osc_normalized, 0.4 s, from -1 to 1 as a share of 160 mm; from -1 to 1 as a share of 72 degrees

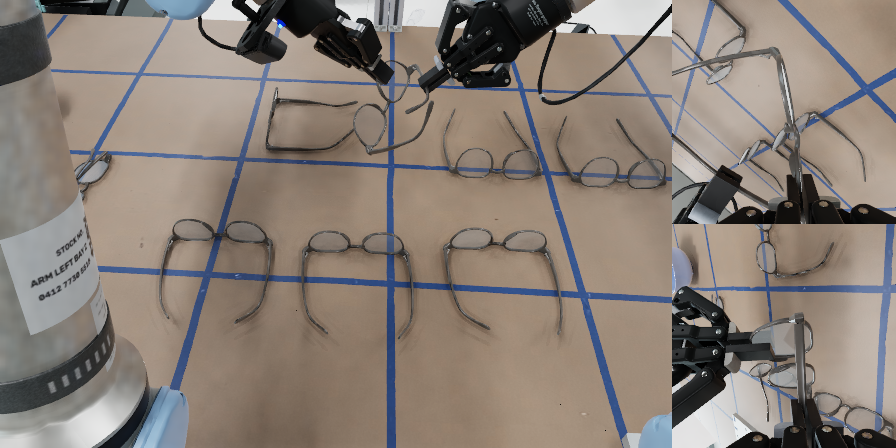R 490 -34 194, -15 75 -64, -7 -66 -75, 4. L 527 26 181, 1 -74 -68, 71 48 -51, 5. Camera -134 47 572, 69 4 -72, 6 -100 1

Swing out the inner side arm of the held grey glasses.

[0.016, -0.043, 0.040, 0.009, 0.112, 0.097, 1.00, 0.002, 0.002, 0.000, 0.003, -0.086, -0.080, 0.99]
